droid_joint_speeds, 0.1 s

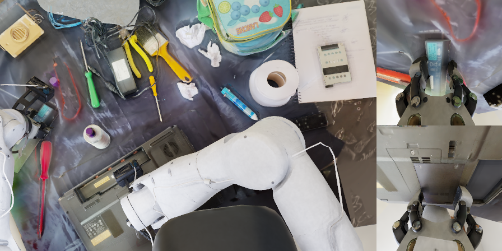R joints 15 -111 -44 -92 88 45 7, 210 94 47, 0 1 -100, 41 -91 -1, 78. L joints 51 -51 -58 -63 50 -36 -64, 476 386 12, 18 -13 -98, -65 -76 -2, 47. Camera 193 15 1286, 17 -3 -99, -15 -99 0

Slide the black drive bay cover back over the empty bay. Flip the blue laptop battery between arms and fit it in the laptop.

[0.00, 0.00, 0.00, 0.00, 0.00, 0.00, 0.00, 0.49, 0.00, 0.01, 0.02, -0.01, 0.00, 0.01, 0.01, 0.84]
